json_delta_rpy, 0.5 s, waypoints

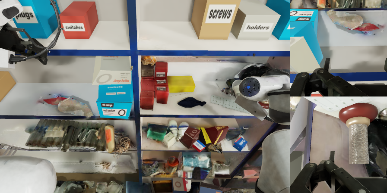R 515 -591 460, 47 -71 -53, 83 56 0, 71. L 349 365 736, 47 2 -88, 0 100 2, 88. Camera -110 -2 1035, 72 2 -69, 2 -100 0

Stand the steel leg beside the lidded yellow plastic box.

{"right": {"position": {"x": 9.6, "y": 6.3, "z": -10.8}, "rotation": {"roll": 2.0, "pitch": 0.8, "yaw": 1.2}, "grip": 0.81}}
